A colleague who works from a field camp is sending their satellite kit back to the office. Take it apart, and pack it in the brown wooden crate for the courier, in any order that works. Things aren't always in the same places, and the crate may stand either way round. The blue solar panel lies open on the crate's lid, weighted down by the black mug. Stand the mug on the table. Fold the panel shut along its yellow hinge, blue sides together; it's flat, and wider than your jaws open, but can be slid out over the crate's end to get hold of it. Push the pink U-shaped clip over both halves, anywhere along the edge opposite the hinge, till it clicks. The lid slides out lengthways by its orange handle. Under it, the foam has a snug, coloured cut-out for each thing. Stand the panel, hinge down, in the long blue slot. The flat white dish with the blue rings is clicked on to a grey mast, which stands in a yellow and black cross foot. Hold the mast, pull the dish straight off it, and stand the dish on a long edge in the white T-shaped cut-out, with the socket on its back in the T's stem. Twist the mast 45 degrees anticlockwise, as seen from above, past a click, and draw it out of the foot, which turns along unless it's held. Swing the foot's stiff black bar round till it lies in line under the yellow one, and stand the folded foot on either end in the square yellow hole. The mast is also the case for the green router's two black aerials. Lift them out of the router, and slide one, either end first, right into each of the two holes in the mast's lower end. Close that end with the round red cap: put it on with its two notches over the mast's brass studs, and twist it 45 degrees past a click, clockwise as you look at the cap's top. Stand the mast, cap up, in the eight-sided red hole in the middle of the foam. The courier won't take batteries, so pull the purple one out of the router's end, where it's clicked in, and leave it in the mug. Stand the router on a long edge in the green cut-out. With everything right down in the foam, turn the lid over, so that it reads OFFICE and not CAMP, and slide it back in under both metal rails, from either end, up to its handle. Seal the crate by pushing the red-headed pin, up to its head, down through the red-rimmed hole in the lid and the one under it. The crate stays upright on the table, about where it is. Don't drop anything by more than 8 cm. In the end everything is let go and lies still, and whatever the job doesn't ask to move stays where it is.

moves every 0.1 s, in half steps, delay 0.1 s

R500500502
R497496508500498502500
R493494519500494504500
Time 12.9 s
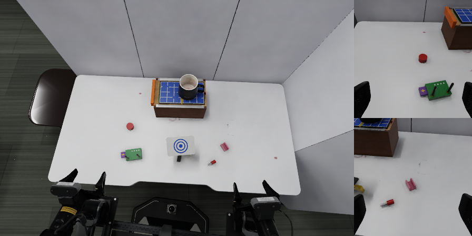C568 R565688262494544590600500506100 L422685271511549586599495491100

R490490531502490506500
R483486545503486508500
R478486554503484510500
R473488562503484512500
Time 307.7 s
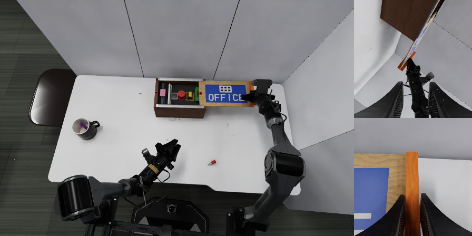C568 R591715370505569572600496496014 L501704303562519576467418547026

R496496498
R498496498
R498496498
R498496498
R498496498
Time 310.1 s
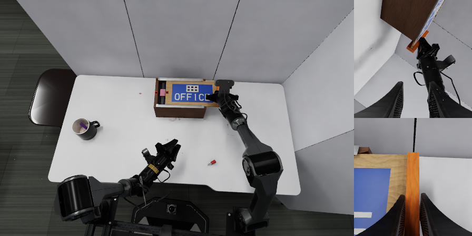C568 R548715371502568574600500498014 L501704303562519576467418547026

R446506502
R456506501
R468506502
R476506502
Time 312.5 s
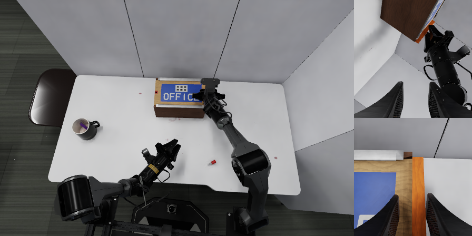C568 R536713371503568573600499496027 L501704303562519576467418547026

R536450465487516509500
R550460438475524520500
R558476417468530526500
R566504391457536535500
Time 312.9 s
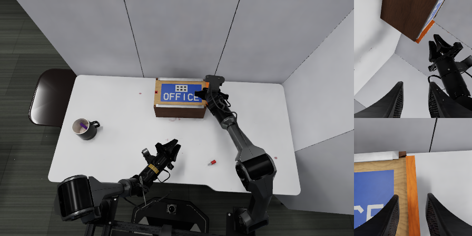C568 R540704364503575566599509486027 L501704303562519576467418547026

R567528371447542540500
R558548361441542545500
R548558360439544547500
R540570361437542545505
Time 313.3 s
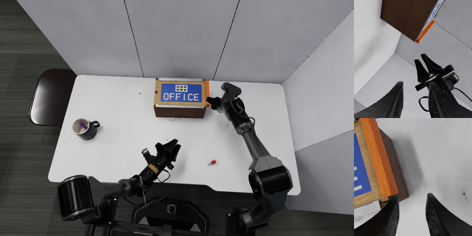C568 R548708346497589545589523462027 L501704303562519576467418547026

R534578363437542543505
R530582359433542539500
R523584358431542537500
R514574359431540537500
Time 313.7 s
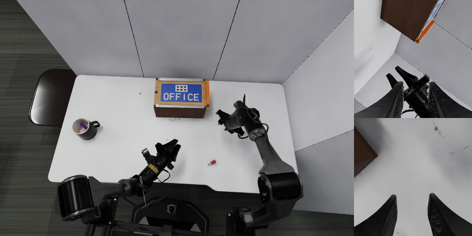C568 R555722322480597512569522431032 L501704303562519576467418547026

R506566361432538535500
R494558372438534533500
R485554383444530530500
R475554410458522523500
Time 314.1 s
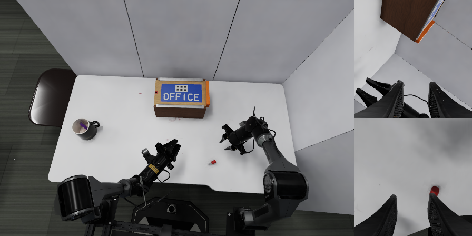C568 R555730305465593490552510415032 L501704303562519576467418547026

R471556430469514516500
R479538457482506507500
R490524477490502503500
R499512486494502502500
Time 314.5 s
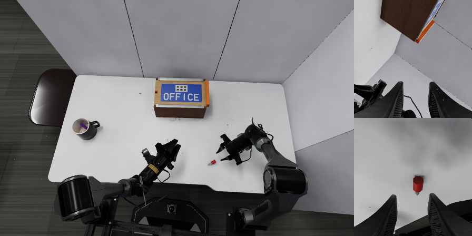C568 R551737295456588480544501410032 L501704303562519576467418547026

R499510486494500502500
R499508486494500502500
R501508484494500500500
R501508488
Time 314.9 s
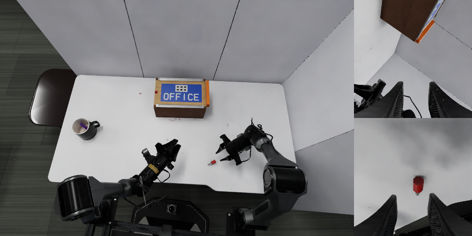C568 R551738295456587479544501410032 L501704303562519576467418547026

R501504492
R500502496
hold
hold
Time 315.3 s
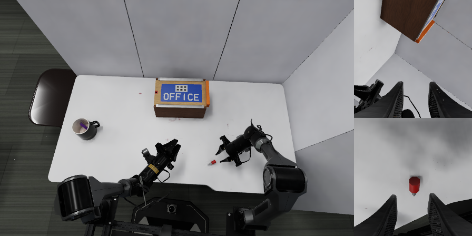C568 R551738294456587478544500410032 L501704303562519576467418547026

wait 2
R494514496
R485528493
R481536489
R477540490
R477540490
